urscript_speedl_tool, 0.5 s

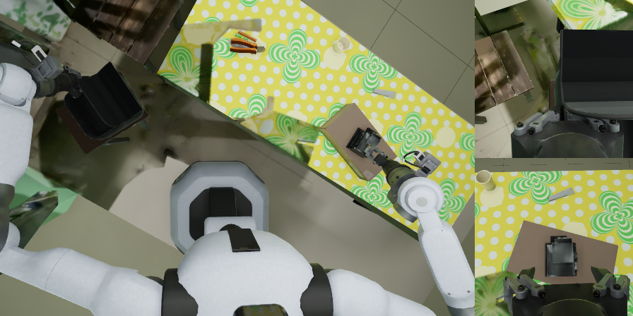R 556 945 -70, 18 94 29, 85 0 -53, 89. L -344 1080 157, 38 91 16, 53 -8 -84, 7. Camera 1156, 11 99 -9, 99 -11 0

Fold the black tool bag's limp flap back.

speedl(in_tool([0.000, 0.000, 0.000, 0.00, 0.00, 0.00]), a=5) # right
rq_move(0) # right
speedl(in_tool([-0.015, -0.001, 0.016, 0.00, 0.00, 0.00]), a=5) # left
rq_move(255) # left
